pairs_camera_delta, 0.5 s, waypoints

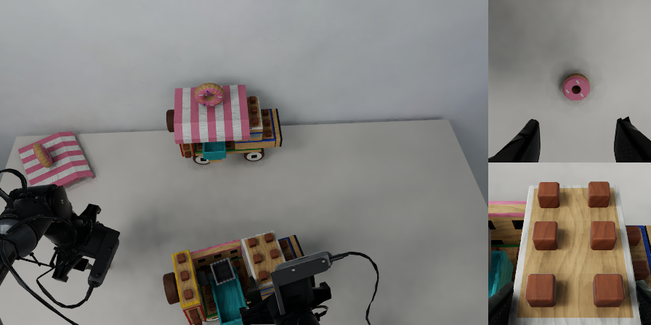R 49 203 641, -22 -24 95, 96 -23 16, 63. L -304 183 735, 0 54 84, -23 82 -52, 44. Camera 800, 0 -54 -84

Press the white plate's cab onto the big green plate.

R: position x=+1 y=+5 z=-1 rotation rx=+0.0 ry=+0.4 rz=-0.3 grip=-2 | L: position x=+0 y=+0 z=-1 grip=+1
